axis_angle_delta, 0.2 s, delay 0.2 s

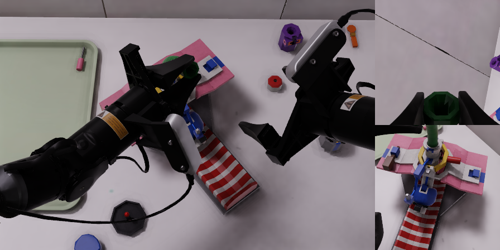R 294 -109 269, 51 57 -64, 79 -60 9, 98. L 335 7 278, 73 -67 -11, -41 -30 -86, 25. Camera -28 -8 864, 43 2 -90, 2 -100 -1

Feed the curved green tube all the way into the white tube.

right position: 0.0 0.0 0.0; rotation: -0.75 -0.25 -0.61 0.1; gripper: 9.9
left position: 0.8 0.5 -0.7; rotation: -0.56 0.83 -0.02 5.5; gripper: 1.4
